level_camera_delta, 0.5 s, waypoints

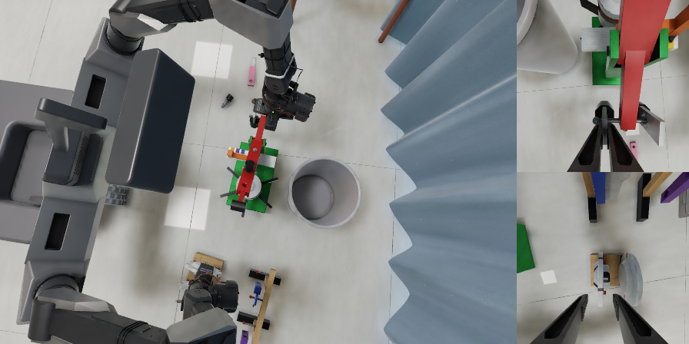R -176 881 -193, -15 99 4, -29 0 -96, 32. L 47 816 311, 1 100 2, -98 0 21, 6. Camera 1080, 0 99 16, 100 0 0

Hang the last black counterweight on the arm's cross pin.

R500500500500500500499 L499508498500500500494
